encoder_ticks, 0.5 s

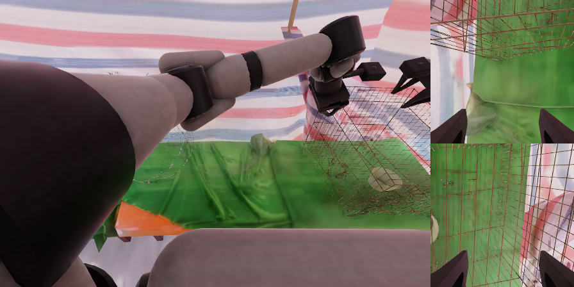R joints -43 82 -22 -80 7 -21 -80, 514 -482 465, 26 20 -95, 96 5 28, 53. L joints -66 -11 -56 -84 16 66 -36, 501 -267 445, 26 -48 -84, -96 -3 -28, 54. Torso joints 360. Base. Camera 64 62 735, 69 0 -72, 0 -100 1
1564,2980,1795,1135,2131,1807,1137,53,1291,1924,1415,1095,2225,2799,1639,54,360,0,0,2048

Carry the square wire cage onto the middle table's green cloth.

1564,2980,1795,1135,2131,1807,1137,53,1292,1924,1415,1095,2225,2799,1639,54,360,-6,-24,2036
